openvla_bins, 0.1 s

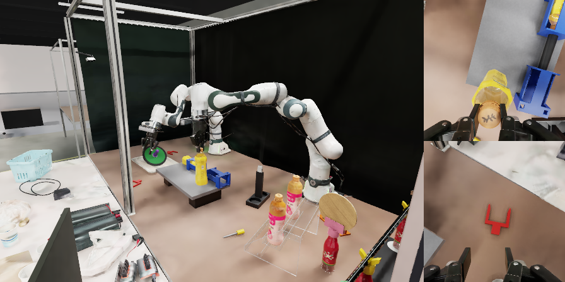R -461 79 1686, -25 96 -8, -91 -21 35, 48. L -63 46 1301, 1 96 28, 59 -23 77, 30. Camera 755, 0 -96 -28

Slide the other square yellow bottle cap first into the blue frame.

126 136 130 126 131 128 140 128 128 128 128 128 128 0
